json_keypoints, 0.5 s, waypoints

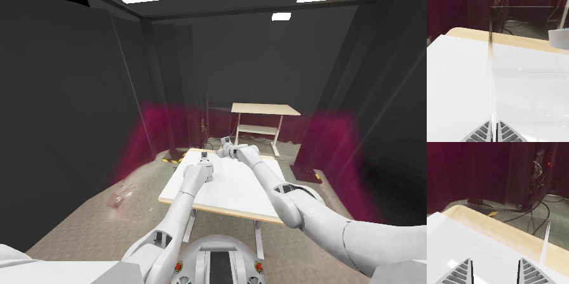R 669 0 127, 78 37 -51, 42 -91 0, 45. L 549 91 80, 79 8 -61, 10 -100 0, 3. Base. Camera -117 27 664, 87 0 -50, 0 -100 0
{"right": {"points": [575.6, -43.4, 188.8, 655.0, 29.8, 127.3, 682.5, -28.9, 127.0]}, "left": {"points": [455.1, 81.4, 153.6, 550.6, 79.3, 80.0, 548.3, 102.3, 80.0]}, "base": [0.0, 0.0, 0.000]}

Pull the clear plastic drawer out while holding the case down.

{"right": {"points": [574.7, -44.0, 187.0, 653.6, 28.9, 124.6, 681.0, -29.6, 124.2]}, "left": {"points": [414.3, 82.8, 156.5, 509.3, 81.6, 82.6, 507.3, 101.5, 82.5]}, "base": [-0.3, 0.0, 0.000]}
